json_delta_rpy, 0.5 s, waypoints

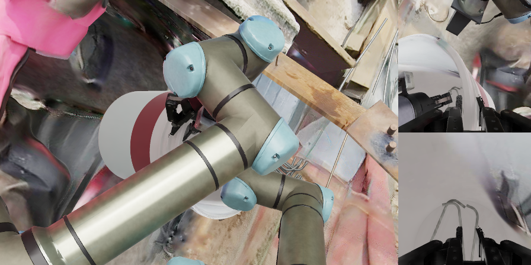R 466 229 139, -30 66 -69, -50 50 71, 21. L 466 193 380, -37 30 -88, -27 87 41, 21. Camera 189 -23 1242, 32 19 -93, 52 -85 0

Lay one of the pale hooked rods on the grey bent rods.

{"right": {"position": {"x": -4.9, "y": 80.9, "z": -83.4}, "rotation": {"roll": 2.0, "pitch": -3.9, "yaw": 5.1}, "grip": 0.23}, "left": {"position": {"x": 0.1, "y": 0.0, "z": 0.0}, "grip": 0.00}}
